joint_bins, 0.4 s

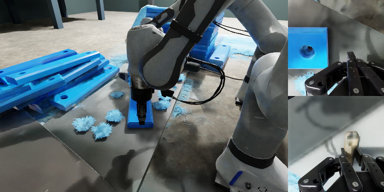R joints -3 51 2 -79 12 136 -65, 762 -267 17, 12 16 -98, -83 56 0, 25. L joints 9 -12 -1 -163 -1 151 -23, 356 322 80, 0 0 -100, -55 83 0, 0. Camera 94 724 501, 45 -72 -54, -85 -53 0

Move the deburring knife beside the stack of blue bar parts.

128 128 128 128 128 128 128 122 128 128 128 128 128 128 128 0
